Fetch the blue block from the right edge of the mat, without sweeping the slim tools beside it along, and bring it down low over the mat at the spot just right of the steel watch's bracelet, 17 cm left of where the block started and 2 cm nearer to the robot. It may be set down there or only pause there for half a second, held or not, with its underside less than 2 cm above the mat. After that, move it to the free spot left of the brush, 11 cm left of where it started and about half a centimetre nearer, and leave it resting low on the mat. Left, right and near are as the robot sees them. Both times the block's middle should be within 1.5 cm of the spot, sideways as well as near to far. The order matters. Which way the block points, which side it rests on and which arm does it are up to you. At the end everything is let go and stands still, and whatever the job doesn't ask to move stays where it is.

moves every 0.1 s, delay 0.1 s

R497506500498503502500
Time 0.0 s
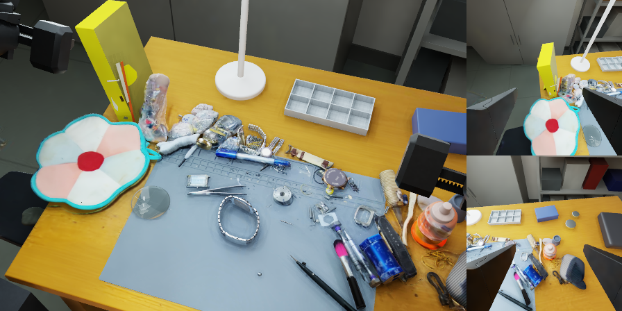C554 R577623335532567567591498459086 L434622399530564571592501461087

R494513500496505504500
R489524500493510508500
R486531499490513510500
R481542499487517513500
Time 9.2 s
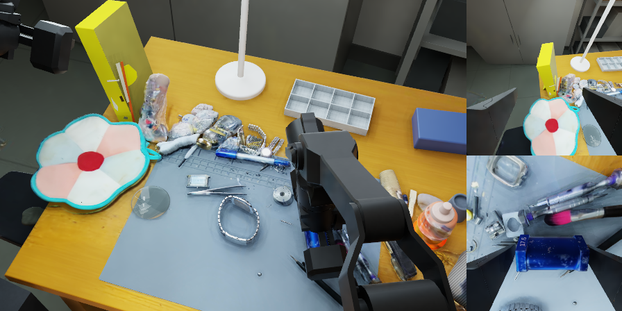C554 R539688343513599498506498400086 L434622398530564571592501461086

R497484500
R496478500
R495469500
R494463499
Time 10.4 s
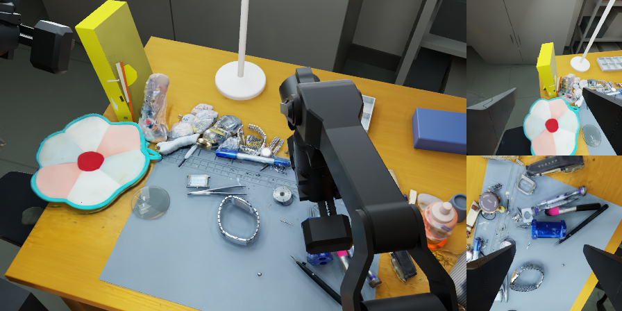C554 R536666343513599498506498400086 L434622398530564571592501461086

hold
hold
hold
hold
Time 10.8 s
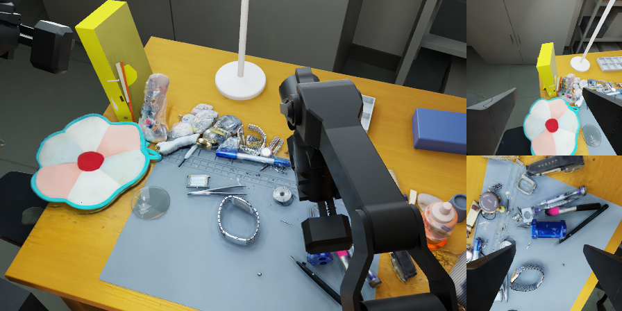C554 R535666343513599498506498400086 L434622398530564571592501461086

hold
hold
hold
hold
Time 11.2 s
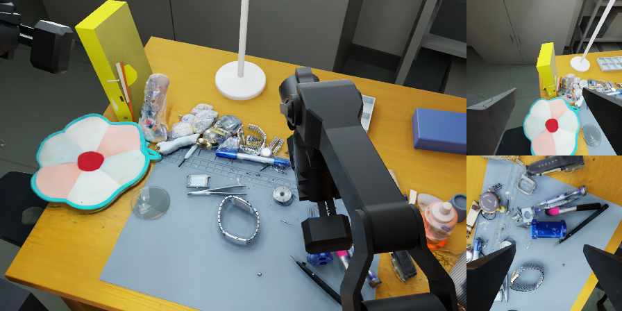C554 R535666343513599498506498400086 L434622398530564571592501461086

hold
hold
hold
hold
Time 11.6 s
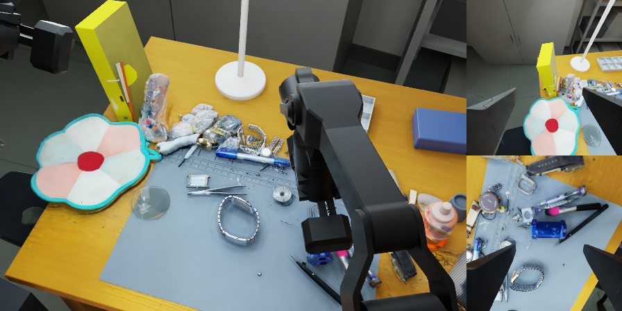C554 R535666343513599498506498400086 L434622398530564571592501461086

done
